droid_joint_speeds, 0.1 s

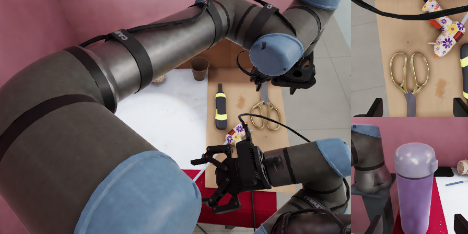R joints -45 -106 -154 42 140 -31, 222 23 161, -17 91 -38, 98 19 0, 88. L joints -122 -119 -79 -71 90 149, 512 -174 156, 0 0 -100, 1 100 0, 87. Camera 75 -3 753, 47 14 -87, 15 -99 -7

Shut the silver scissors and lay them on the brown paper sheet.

done
